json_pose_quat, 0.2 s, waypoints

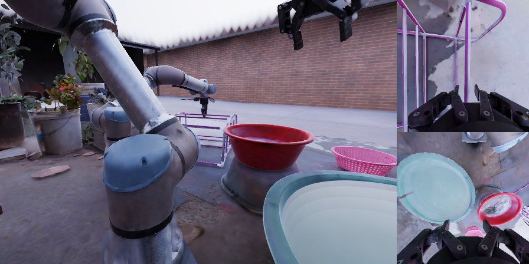R 374 -373 575, 47 0 -88, -1 100 0, 88. L 755 812 242, 17 18 -97, 67 70 25, 44. Camera -41 -625 487, 44 87 -24, 89 -45 0
{"right": {"position": [0.374, -0.373, 0.575], "rotation": [0.240, -0.005, 0.971, 0.000], "gripper": 0.088}, "left": {"position": [0.755, 0.812, 0.242], "rotation": [0.046, 0.369, 0.921, 0.115], "gripper": 0.044}}

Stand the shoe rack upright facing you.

{"left": {"position": [0.755, 0.811, 0.242], "rotation": [0.044, 0.371, 0.921, 0.114], "gripper": 0.004}}
